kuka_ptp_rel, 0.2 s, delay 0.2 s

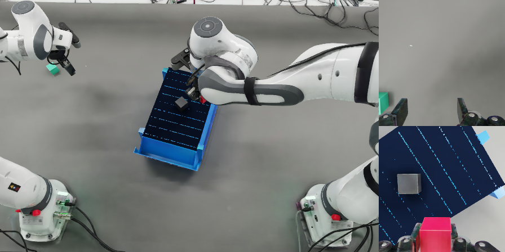R joints 39 7 17 -115 -4 121 16, 328 -51 258, 2 0 -100, 68 -74 2, 35. L joints -21 9 19 -135 -6 146 50, 518 506 127, 4 -1 -100, -73 -69 -2, 63. Camera -188 -18 1174, 40 1 -92, 2 -100 0

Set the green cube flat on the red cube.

R: PTP_REL {A1 0.92, A2 1.48, A3 0.25, A4 1.49, A5 -0.54, A6 -0.09, A7 1.34}
R: GRIP(0.0)
L: PTP_REL {A1 2.20, A2 2.20, A3 -0.18, A4 2.61, A5 -0.46, A6 -0.98, A7 2.22}
